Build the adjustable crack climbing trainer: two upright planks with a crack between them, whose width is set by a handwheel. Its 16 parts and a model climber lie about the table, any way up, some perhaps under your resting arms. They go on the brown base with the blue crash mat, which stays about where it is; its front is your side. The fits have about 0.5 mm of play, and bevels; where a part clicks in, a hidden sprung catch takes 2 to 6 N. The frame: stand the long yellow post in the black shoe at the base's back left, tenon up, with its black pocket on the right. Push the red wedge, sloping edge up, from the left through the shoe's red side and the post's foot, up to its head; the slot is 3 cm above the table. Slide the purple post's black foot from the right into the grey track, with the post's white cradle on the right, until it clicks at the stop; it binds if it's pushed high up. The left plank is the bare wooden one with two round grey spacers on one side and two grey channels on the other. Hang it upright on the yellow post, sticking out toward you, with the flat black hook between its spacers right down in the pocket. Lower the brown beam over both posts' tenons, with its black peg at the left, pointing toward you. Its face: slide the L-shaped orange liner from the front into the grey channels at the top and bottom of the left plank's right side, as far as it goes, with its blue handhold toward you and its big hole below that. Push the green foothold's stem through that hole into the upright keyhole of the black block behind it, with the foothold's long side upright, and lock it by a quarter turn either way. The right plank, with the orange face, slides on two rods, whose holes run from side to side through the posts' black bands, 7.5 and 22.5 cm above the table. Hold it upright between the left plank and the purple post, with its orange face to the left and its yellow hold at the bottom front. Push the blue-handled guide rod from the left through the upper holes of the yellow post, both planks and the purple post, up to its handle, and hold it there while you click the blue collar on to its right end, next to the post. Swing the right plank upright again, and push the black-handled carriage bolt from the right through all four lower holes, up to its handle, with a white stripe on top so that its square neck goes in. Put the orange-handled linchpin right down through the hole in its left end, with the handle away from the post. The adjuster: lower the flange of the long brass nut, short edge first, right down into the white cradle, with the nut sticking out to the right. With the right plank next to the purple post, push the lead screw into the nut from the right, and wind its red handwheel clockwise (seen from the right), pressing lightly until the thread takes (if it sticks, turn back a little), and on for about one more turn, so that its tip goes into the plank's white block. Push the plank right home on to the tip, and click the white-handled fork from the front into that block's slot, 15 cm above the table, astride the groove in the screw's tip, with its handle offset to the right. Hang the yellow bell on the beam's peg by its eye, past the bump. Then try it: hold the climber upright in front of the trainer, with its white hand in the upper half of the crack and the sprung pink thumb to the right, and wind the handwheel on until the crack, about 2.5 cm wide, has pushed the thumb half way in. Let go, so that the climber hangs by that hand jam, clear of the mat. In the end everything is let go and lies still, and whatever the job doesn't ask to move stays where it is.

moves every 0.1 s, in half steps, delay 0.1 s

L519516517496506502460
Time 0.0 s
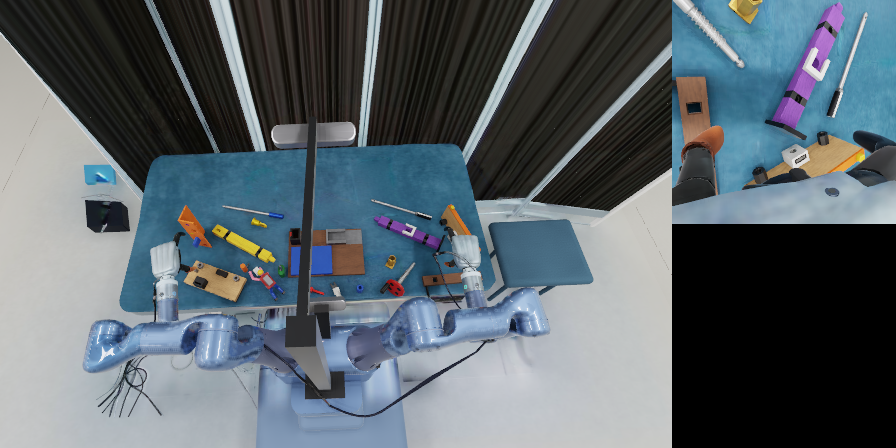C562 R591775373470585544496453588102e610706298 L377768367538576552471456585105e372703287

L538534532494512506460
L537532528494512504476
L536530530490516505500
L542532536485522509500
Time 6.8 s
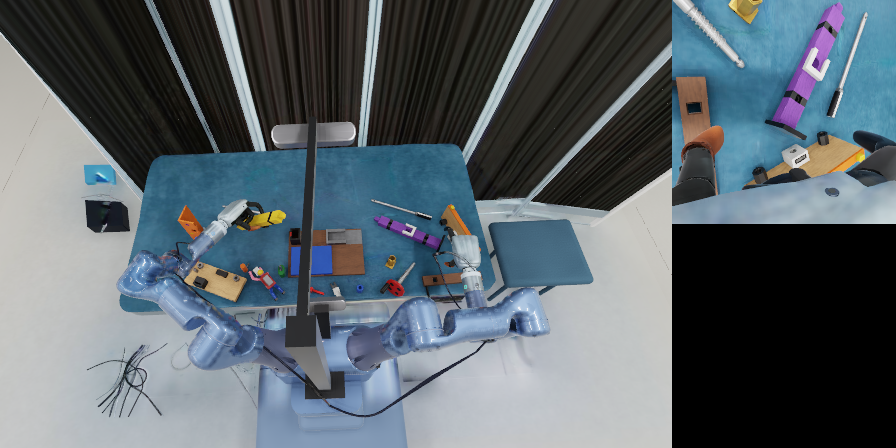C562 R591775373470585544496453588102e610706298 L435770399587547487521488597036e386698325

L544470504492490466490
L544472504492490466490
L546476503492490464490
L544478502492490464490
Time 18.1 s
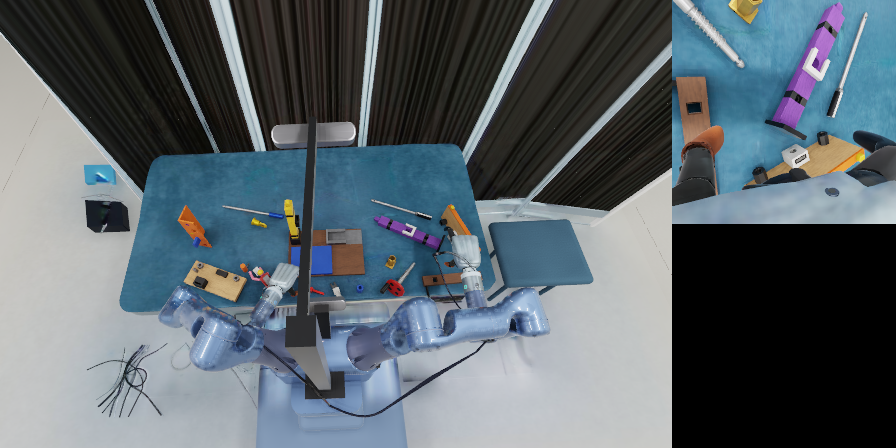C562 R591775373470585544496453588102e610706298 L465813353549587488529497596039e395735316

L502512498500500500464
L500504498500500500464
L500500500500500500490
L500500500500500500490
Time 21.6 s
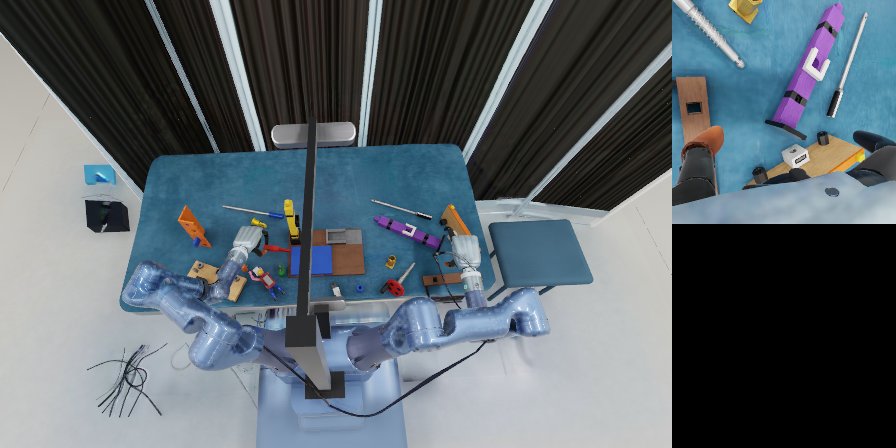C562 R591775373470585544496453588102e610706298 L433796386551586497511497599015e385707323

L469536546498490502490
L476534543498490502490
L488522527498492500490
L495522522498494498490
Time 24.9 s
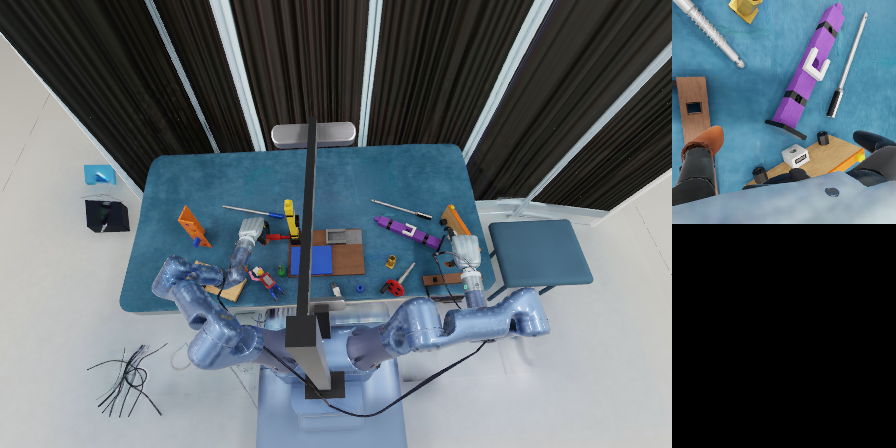C562 R591775373470585544496453588102e610706298 L433808401550586500498501600015e395716330

L516502497
L516500497
L518500497
L518502497
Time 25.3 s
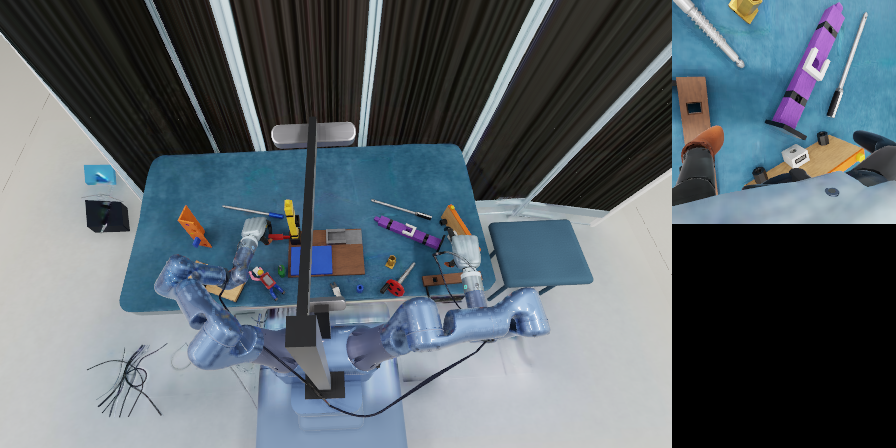C562 R591775373470585544496453588102e610706298 L436808401550586501497501600015e396717331

L518502497
L518502497
L520502497
L518502497
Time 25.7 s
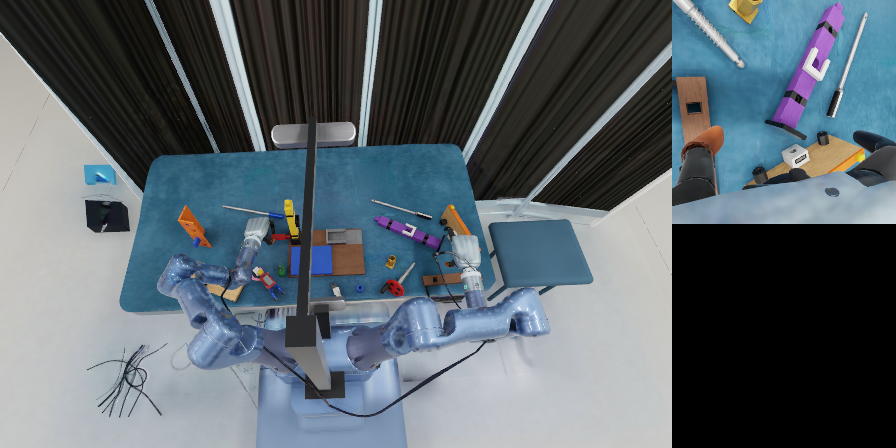C562 R591775373470585544496453588102e610706298 L438808401550586501497501600015e397718332

L518504497
L518504497
L518504497
L514502497
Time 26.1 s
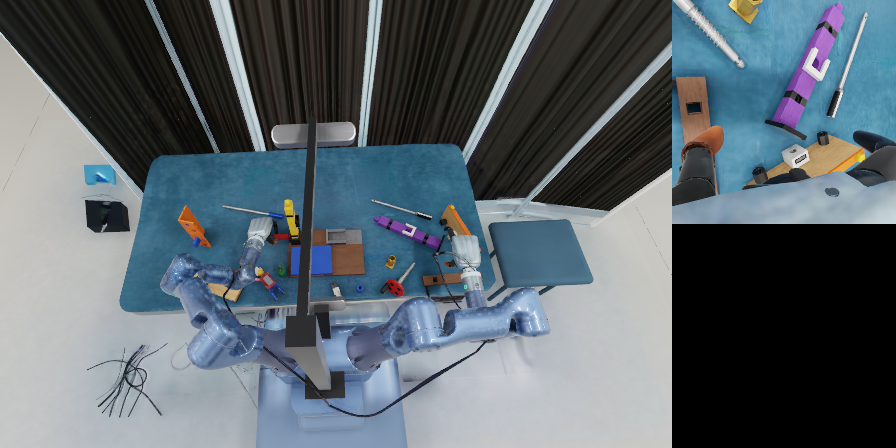C562 R591775373470585544496453588102e610706298 L441808401550586501497501600015e399718333

L514502497
L510502497
L506502496
L508502496
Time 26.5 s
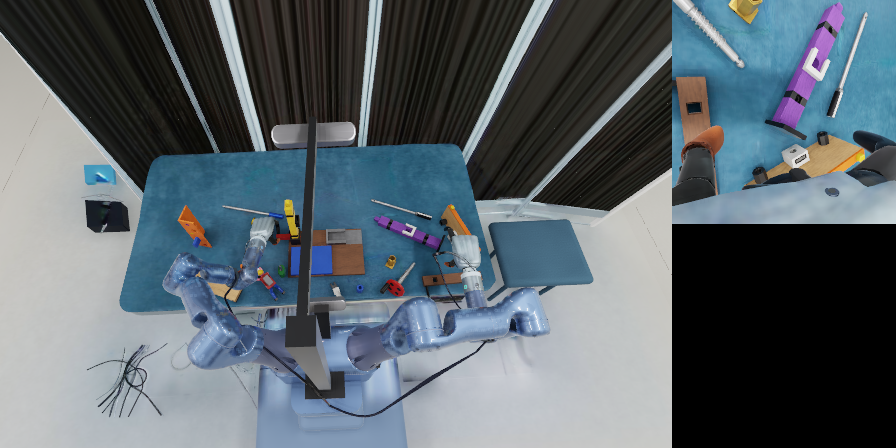C562 R591775373470585544496453588102e610706298 L442808401550586501497501600015e400719333

L512502495
L516502493
L519502491
L523502491
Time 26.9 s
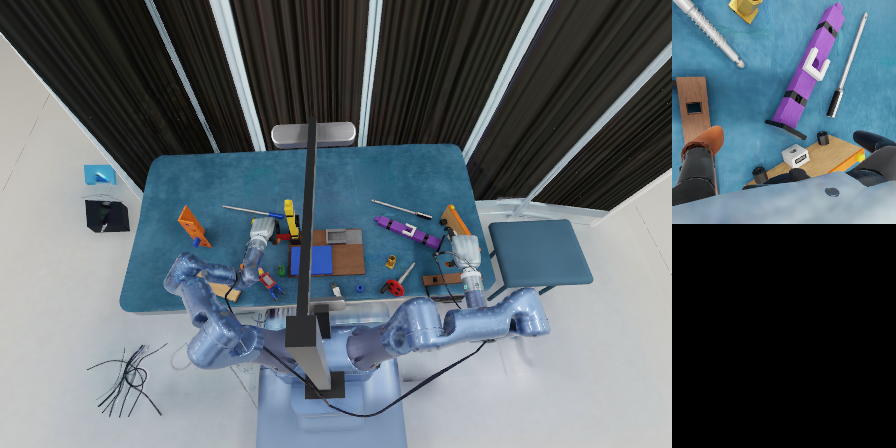C562 R591775373470585544496453588102e610706298 L443808401550587502496500600015e400719333

L527502489
L531502490
L535504488498504496490
L537504488498504494490
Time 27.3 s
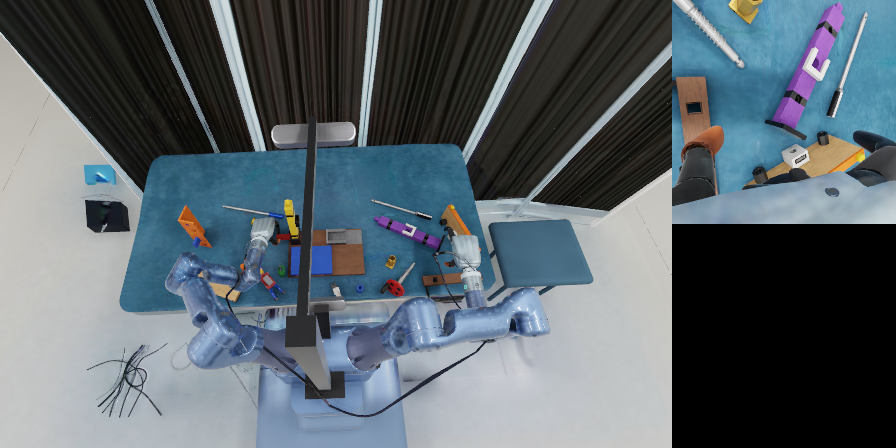C562 R591775373470585544496453588102e610706298 L443808401549587503494500600015e401720333

L500500500500500500490
hold
hold
hold
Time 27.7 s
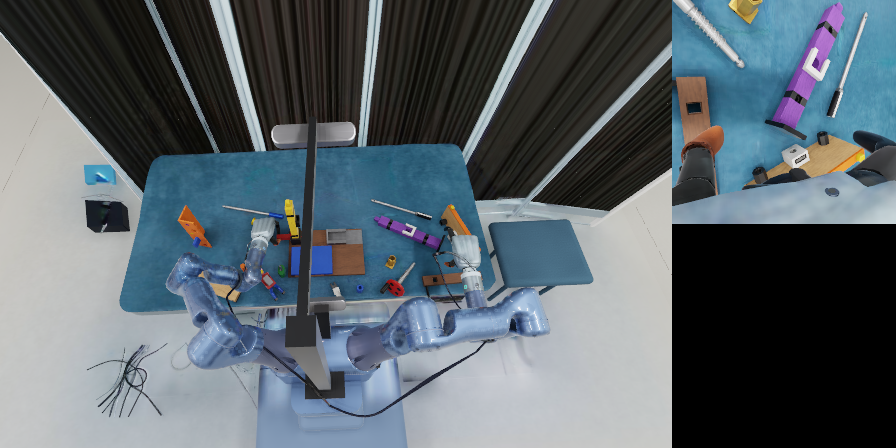C562 R591775373470585544496453588102e610706298 L443808401549587503494500600015e401720333

hold
R493518522492508494460 L502500498500500500526
R488536543487516489460 L502500498500500500526
R477534551480520491480 L498484498500500500517
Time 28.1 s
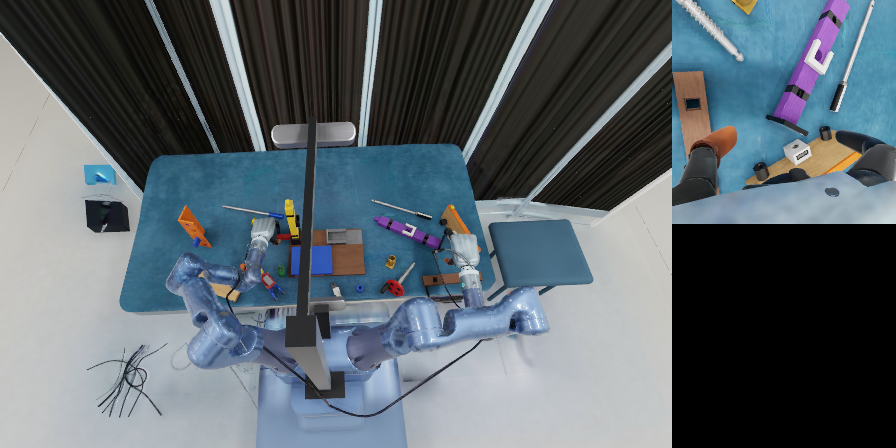C562 R590778377478588541499457590061e609706301 L443809401549587503495500600027e400719333

R481530547477524487500 L490468501500498500506
R482522541479524487500 L478446503
R482522537481524489500 L472432502
R487514525486516495500 L476446503
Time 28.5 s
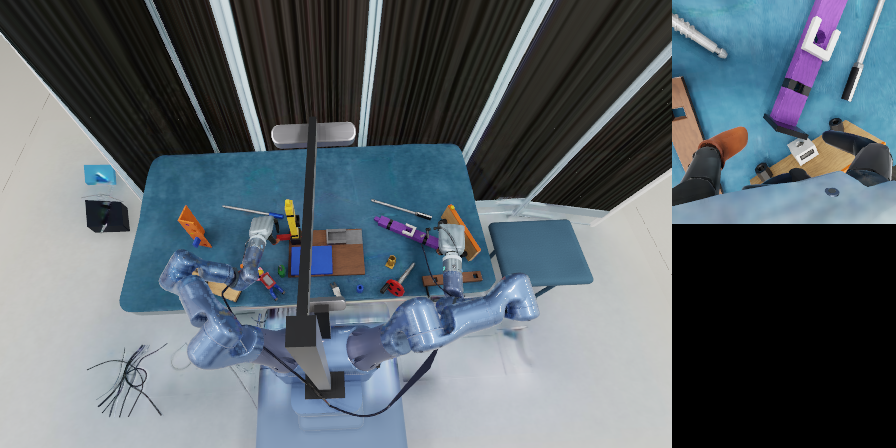C562 R588784386495596529510471595061e607708310 L441800400549587502495501600029e397713333

R489510521488514495500 L460462492506498502500
R495514522487516489500 L445472477
R485514523486516493500 L433474472504494502500
R487514521486518493500 L433476472504496502500
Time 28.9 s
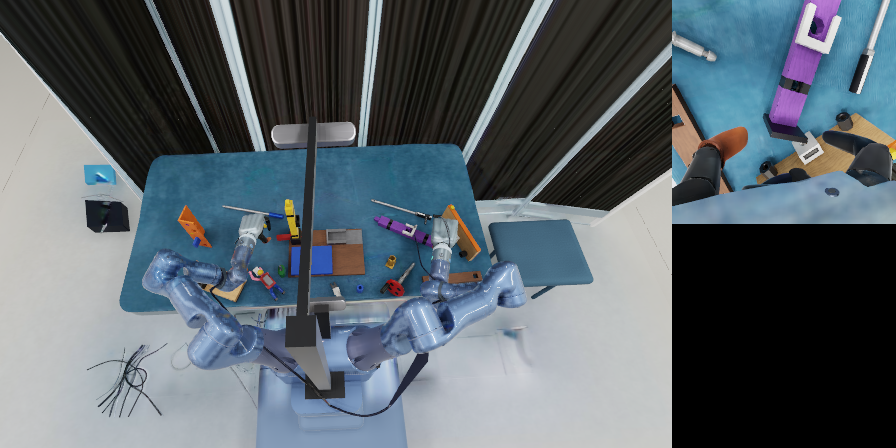C562 R586787390504598520518480596061e602711319 L433793396549587505494498600029e390707329

R489516523484518491500 L434482468
R491516524486516491500 L432488468502496502500
R491520524483520487500 L459492482
R491526526479524485500 L482496495
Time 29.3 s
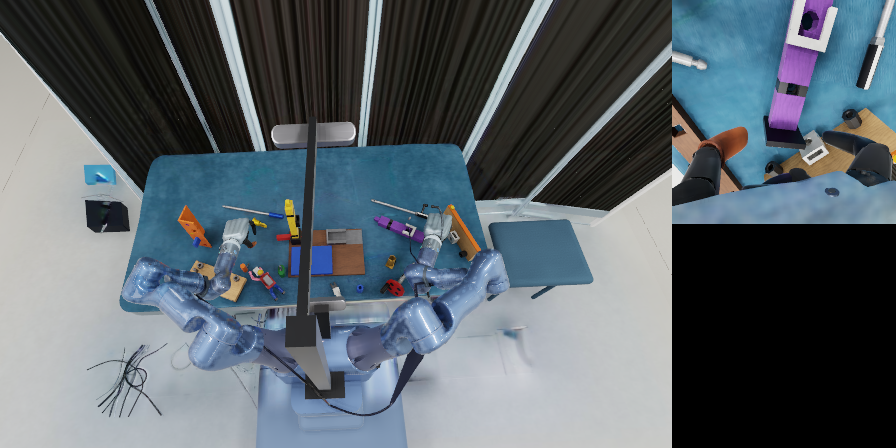C562 R586790394516599507529489595061e594716329 L422791390549587506492497600029e384703323

R487532525481524487500 L496496502
R493534520483522487500 L496498502
R491528512486516491500 L496498502
R494522506492510496500 L496498502
